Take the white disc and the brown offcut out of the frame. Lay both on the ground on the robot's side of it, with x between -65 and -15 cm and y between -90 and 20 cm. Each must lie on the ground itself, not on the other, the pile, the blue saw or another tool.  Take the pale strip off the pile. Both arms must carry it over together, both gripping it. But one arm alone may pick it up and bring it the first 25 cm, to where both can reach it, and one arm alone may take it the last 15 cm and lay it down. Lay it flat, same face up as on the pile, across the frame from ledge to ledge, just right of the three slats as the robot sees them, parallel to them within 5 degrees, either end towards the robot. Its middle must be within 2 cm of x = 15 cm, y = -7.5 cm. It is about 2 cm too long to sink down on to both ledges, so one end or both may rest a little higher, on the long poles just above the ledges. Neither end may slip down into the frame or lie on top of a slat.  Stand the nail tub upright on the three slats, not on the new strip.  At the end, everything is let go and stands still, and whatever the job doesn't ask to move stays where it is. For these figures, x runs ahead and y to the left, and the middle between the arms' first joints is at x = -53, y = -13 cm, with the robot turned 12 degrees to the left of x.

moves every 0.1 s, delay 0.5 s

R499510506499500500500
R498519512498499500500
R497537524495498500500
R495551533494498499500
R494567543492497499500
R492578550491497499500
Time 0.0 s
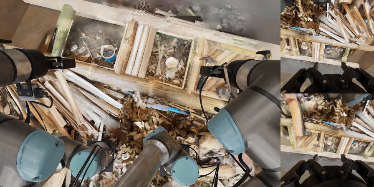C577 R567624300501589545400497507087 L434617307506586550400502508087

R491585554490496499500
R490590557489496499500
R489593558488496499500
R489594559488496499500
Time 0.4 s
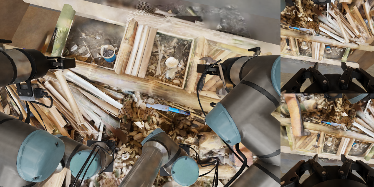C577 R566634306500591541400497506087 L434617307506586550400502508087

R489595560488496499500
R489595560488496499500
R489595560489496499500
R490595560489496499500
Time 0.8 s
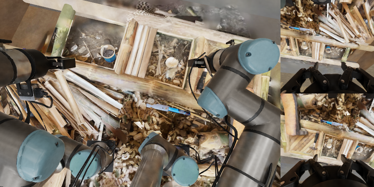C577 R565654319499594533400498503087 L434617307506586550400502508087

R490595560489496499500
R490595560489496499500
R490595560489496499500
R490595560489496499500
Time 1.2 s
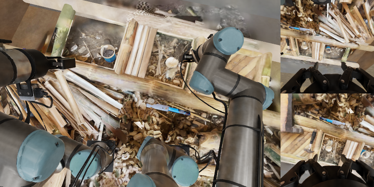C577 R562676333499597523400499500087 L434617307506586550400502508087

R491594558489496499500
R491594556489496499500
R492591548491496499500
R493588541492497499500
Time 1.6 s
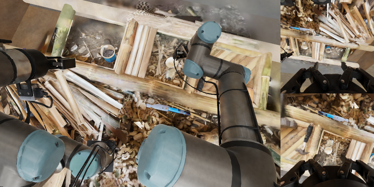C577 R560699347499599514400499497087 L434617307506586550400502508087

R495581530494498499500
R496574521496498499500
R498561513
R498550508
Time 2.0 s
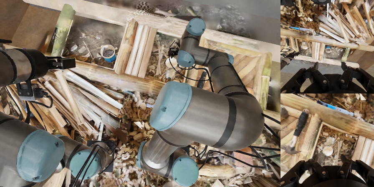C577 R558721361499600505400500494087 L434617307506586550400502508087

R499535504
R499524502
R500515501
R500508501
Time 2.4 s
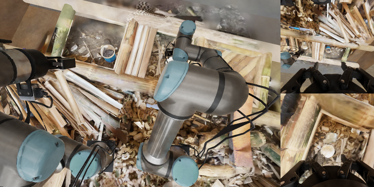C577 R557740368500600500400500492087 L434617307506586550400502508087

R500504501
R500502501
hold
hold
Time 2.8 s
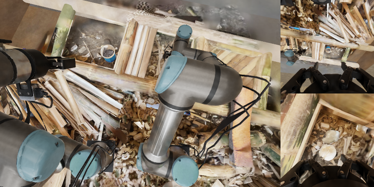C577 R557748369500600500400500491087 L434617307506586550400502508087

R500505501
R501510501
R502517501
R503523501
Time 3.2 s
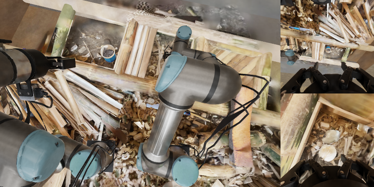C577 R557749369500600500400500491087 L434617307506586550400502508087

R503526501
R504528500
R504527500
R503526500
R502523500
R502520500
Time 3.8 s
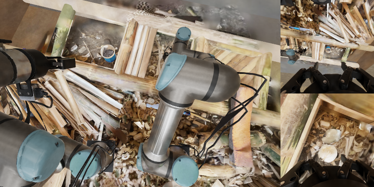C577 R557753369500600500400500491087 L434617307506586550400502508087

R501516500
R501512500
R501508500
R501505499
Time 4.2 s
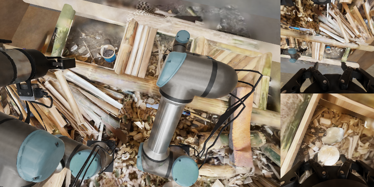C577 R558761370500600500400500491087 L434617307506586550400502508087

R501503499500501500460
R501502499500501500460
R501501499500501500460
hold
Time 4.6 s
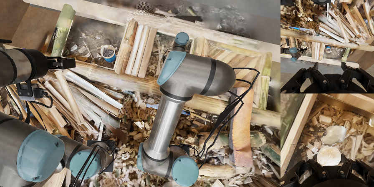C577 R558764370500600500400500491087 L434617307506586550400502508087

R501501499500500500460
R501501499500500500460
R501494499500500500460
R501487499
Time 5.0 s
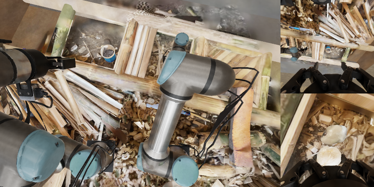C577 R558764370500600500400500491083 L434617307506586550400502508087

R501472499
R500457499
R498440495
R495429490
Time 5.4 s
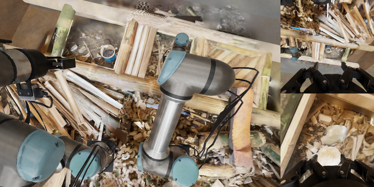C577 R558764370500600500400500491083 L434617307506586550400502508087

R487426477
R479427464
R468436447
R460444434
R453455423
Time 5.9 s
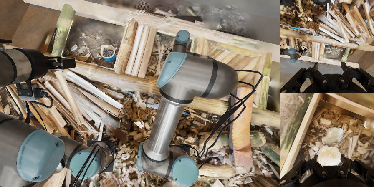C577 R558754369500600500400500491083 L434617307506586550400502508087

R447463417
R442473414
R437480413
R433487413
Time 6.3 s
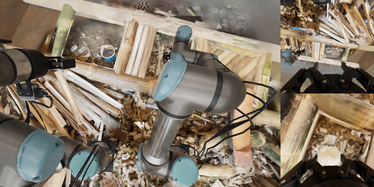C577 R551736358500600500400500491083 L434617307506586550400502508087

R431491414
R429495414
R428497414
R428500414
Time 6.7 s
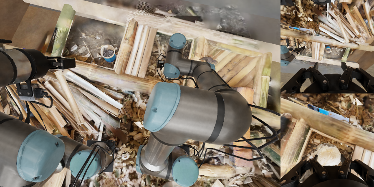C577 R539729340500600500400500491083 L434617307506586550400502508087

R429502415
R432509415
R435515414
R439525414
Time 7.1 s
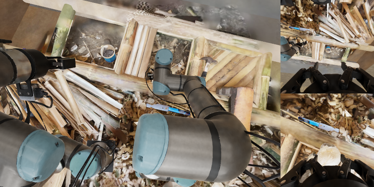C577 R522727320500600500400500491083 L434617307506586550400502508087

R443533415
R449542418
R453549422
R462556434
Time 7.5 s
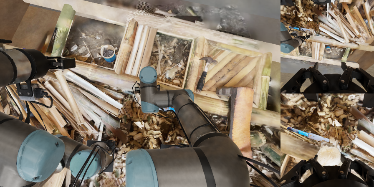C577 R505729299500600500400500491083 L434617307506586550400502508087

R469561444
R479561460
R486560472
R492551483
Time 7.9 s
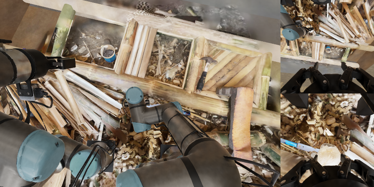C577 R491737280500600500400500491083 L434617307506586550400502508087

R496543490
R498532494
R499522497
R499514499
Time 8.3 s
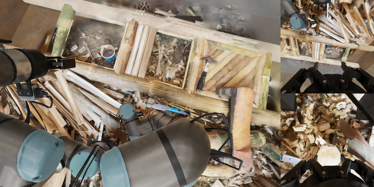C577 R484752268500600500400500491083 L434617307506586550400502508087

R499507500
R500504499499500500514
R500503498
R500502498499500500505
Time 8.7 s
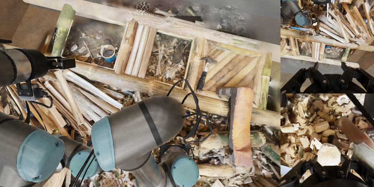C577 R483761265500600500400500491083 L434617307506586550400502508087

R500502498499500500505
R500501498499500500505
hold
hold
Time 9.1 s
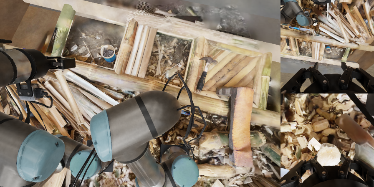C577 R483763266500600501400500491083 L434617307506586550400502508087

hold
R500488500500503501500 L496508498499499500500
R500477500500506501500 L492517496499497500500
R502458503500511501500 L484532493498495500500
